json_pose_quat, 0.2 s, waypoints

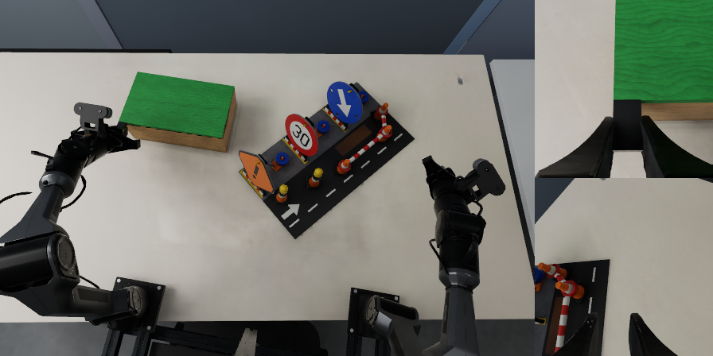R 309 -415 205, 69 -26 -68, -65 -63 -42, 21. L 424 372 119, 66 -8 -75, -12 -99 0, 20. Camera 43 -14 970, 30 0 -95, 4 -100 1
{"right": {"position": [0.309, -0.415, 0.205], "rotation": [0.049, -0.811, 0.426, -0.399], "gripper": 0.021}, "left": {"position": [0.424, 0.372, 0.119], "rotation": [0.021, 0.932, -0.057, 0.356], "gripper": 0.020}}

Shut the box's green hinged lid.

{"right": {"rotation": [0.048, -0.811, 0.425, -0.399], "gripper": 0.020}, "left": {"position": [0.422, 0.370, 0.108], "rotation": [0.021, 0.935, -0.053, 0.350], "gripper": 0.015}}
